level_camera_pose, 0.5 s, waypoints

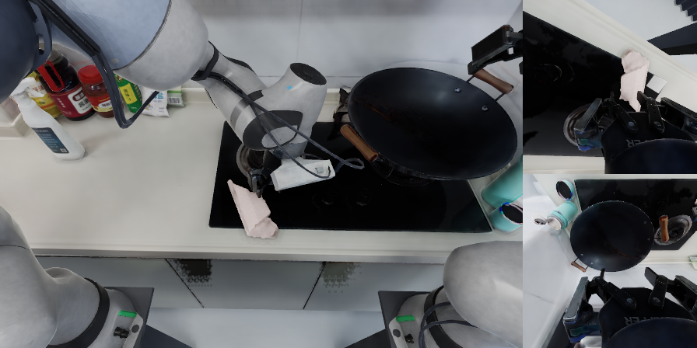R 413 303 452, 0 87 49, -100 0 0, 88. L 14 626 408, -18 98 -6, -90 -19 -38, 56. Camera 692, -1 80 59, 100 1 0
R603576363500587549400500500088 L504656352482598494410481462056

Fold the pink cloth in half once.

L499641350493600498408493462088
